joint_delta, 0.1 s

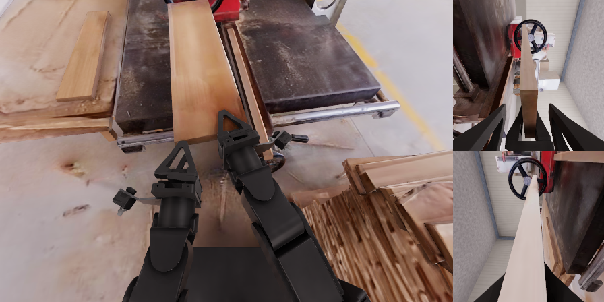R joints 8 -4 32 -116 -81 -19 -7, 486 30 154, 93 36 5, 5 1 -100, 21. L joints -30 4 -20 129 75 9 12, 404 104 150, 100 -1 3, -3 -2 100, 49. Torso joints 52. Base. Camera 218 25 481, 50 0 -87, 0 -100 0

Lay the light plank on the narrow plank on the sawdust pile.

R495502511500489497474479 L546514492483509533524501 B500500500
